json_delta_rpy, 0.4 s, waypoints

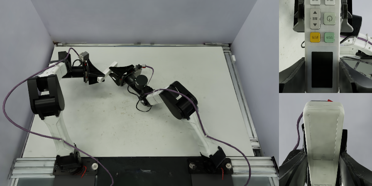R 452 157 136, 67 73 13, -6 23 -97, 36. L 407 204 150, 21 -95 -24, 7 -23 97, 36. Camera -159 13 945, 51 0 -86, -1 -100 -1

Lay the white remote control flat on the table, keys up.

{"right": {"position": {"x": 0.4, "y": -0.6, "z": 1.1}, "rotation": {"roll": 0.6, "pitch": -0.1, "yaw": 0.0}, "grip": 0.66}, "left": {"position": {"x": 0.0, "y": -0.1, "z": -1.8}, "rotation": {"roll": 0.6, "pitch": 0.0, "yaw": 0.0}, "grip": 0.00}}
